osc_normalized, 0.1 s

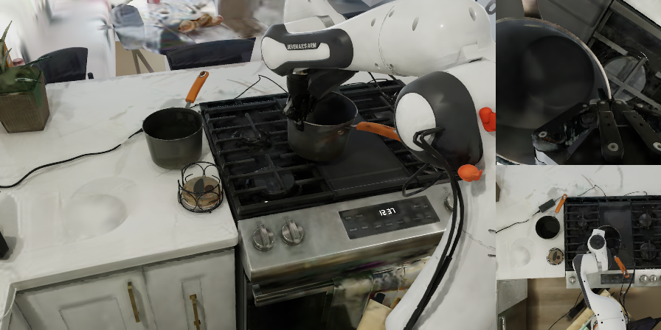R 446 -363 164, -4 -8 -100, 23 97 -9, 3. Camera 83 480 757, 41 -66 -62, -85 -53 1

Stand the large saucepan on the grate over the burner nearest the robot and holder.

[0.057, 0.132, -0.002, 0.000, 0.000, 0.000, 1.00]
